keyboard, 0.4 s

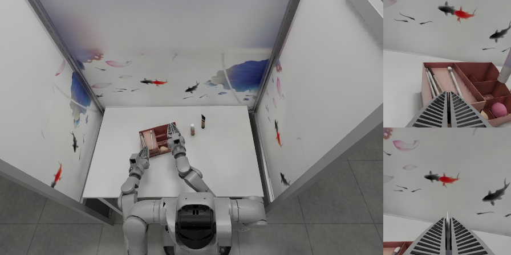R -157 1135 752, -27 15 95, 96 0 28, 6. L -324 1241 646, 8 37 92, 99 -15 -3, 1. Camera 1360, -2 84 54, 100 3 0

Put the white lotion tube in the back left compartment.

R> a44 r2 w18 q5 x6
